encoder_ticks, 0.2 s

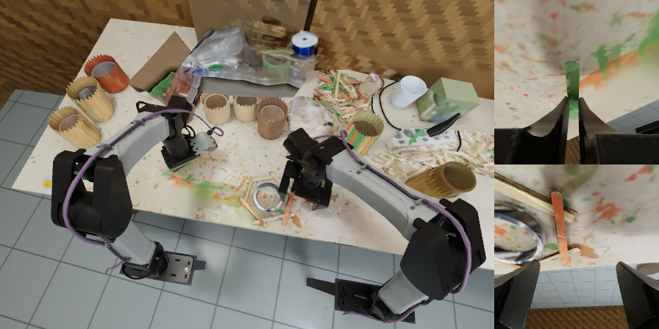R joints 40 110 83 -63 0 51, 235 -74 58, -1 -1 -100, -19 -98 1, 86. L joints -3 103 70 -59 0 52, 292 323 47, -2 0 -100, -82 -57 2, 10. Camera 38 53 747, 39 6 -92, 15 -99 0
2508,3305,2992,1328,2049,2629,86,2014,3217,2850,1377,2051,2642,10

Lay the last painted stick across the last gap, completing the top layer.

2492,3260,2970,1308,2049,2601,87,1945,3207,2883,1344,2051,2564,0
